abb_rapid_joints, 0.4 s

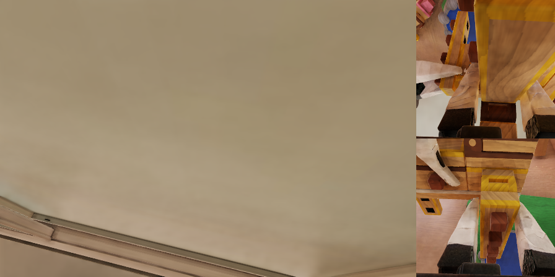R joints 37 128 -58 -57 48 -66, 186 65 185, -13 98 -16, 98 10 -16, 31. L joints -60 110 -20 -61 59 145, 140 118 208, 21 3 -98, -9 100 1, 31. Camera 521 97 952, -45 -9 -89, -19 98 0
T_ROB_R: MoveAbsJ [37.3,127.9,-57.5,-56.5,47.5,-65.9], vmax, fine, tool0;
T_ROB_R: g_MoveTo 31.0;
T_ROB_L: MoveAbsJ [-59.6,110.5,-20.4,-60.9,58.8,145.5], vmax, fine, tool0;
T_ROB_L: g_MoveTo 31.2;

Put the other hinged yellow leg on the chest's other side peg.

T_ROB_R: MoveAbsJ [36.5,127.2,-55.8,-57.6,47.1,-65.7], vmax, fine, tool0;
T_ROB_R: g_MoveTo 0.0;
T_ROB_L: MoveAbsJ [-59.4,110.1,-19.7,-61.8,58.1,146.5], vmax, fine, tool0;
T_ROB_L: g_MoveTo 0.0;
